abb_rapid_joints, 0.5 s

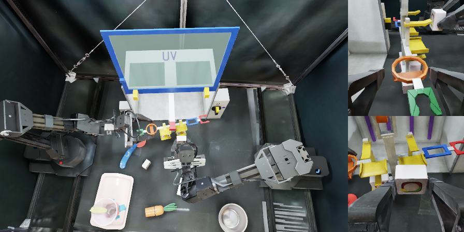R joints 21 25 4 113 -93 -58, 44 -26 191, 94 13 -32, 13 -99 -2, 36. L joints 23 -10 66 22 -42 -11, 100 104 158, 14 -95 -27, -99 -14 -2, 61. Camera -192 -4 1000, 39 2 -92, 6 -100 1
T_ROB_R: MoveAbsJ [20.7,24.6,3.6,112.7,-92.9,-57.7], vmax, fine, tool0;
T_ROB_R: g_MoveTo 36.3;
T_ROB_L: MoveAbsJ [23.4,-9.8,66.1,21.7,-42.3,-11.1], vmax, fine, tool0;
T_ROB_L: g_MoveTo 61.4;

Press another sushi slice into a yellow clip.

T_ROB_R: g_MoveTo 0.0;
T_ROB_L: MoveAbsJ [27.2,-8.4,64.1,26.9,-43.5,-13.9], vmax, fine, tool0;
T_ROB_L: g_MoveTo 62.4;
